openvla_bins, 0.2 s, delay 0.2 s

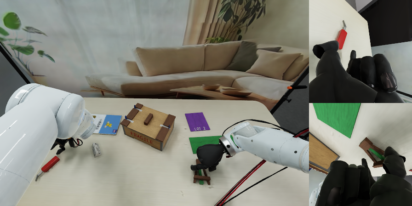R 219 290 663, -2 85 53, 99 7 -8, 61, tips -24 -115 201, -21 -189 197, -20 -127 109, -5 -129 101, 11 -125 93. L -489 230 676, -34 94 5, -88 -34 33, 38, tips -29 112 192, -29 159 187, -33 122 110, -15 126 104, -3 128 97. Camera 704, -1 -72 -70

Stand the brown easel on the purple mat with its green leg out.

128 130 129 128 128 128 172 128 128 128 128 128 128 128 128 128 128 128 128 128 128 128 128 128 128 128 128 128 110 128 128 128 128 128 128 128 128 128 128 128 128 128 128 128
